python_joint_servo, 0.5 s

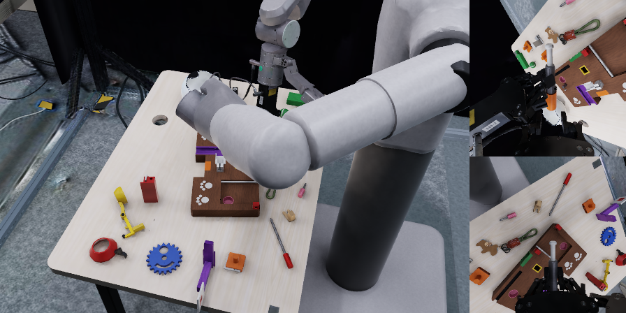R joints 69 28 -96 -107 -9 18 57, 301 31 188, 2 35 -94, 51 80 31, 15. L joints -88 44 118 -94 59 -37 12, 367 31 217, -9 -72 -69, 46 58 -67, 35. Camera 167 853 984, 17 -67 -72, -97 -24 0
right.servo_j([1.205, 0.490, -1.673, -1.869, -0.163, 0.314, 1.000])
right.gripper.move(0.015)
left.servo_j([-1.537, 0.777, 2.059, -1.637, 1.022, -0.645, 0.207])
left.gripper.move(0.035)

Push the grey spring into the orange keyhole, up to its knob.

right.gripper.move(0.000)
left.servo_j([-1.503, 0.721, 2.058, -1.607, 1.016, -0.620, 0.189])
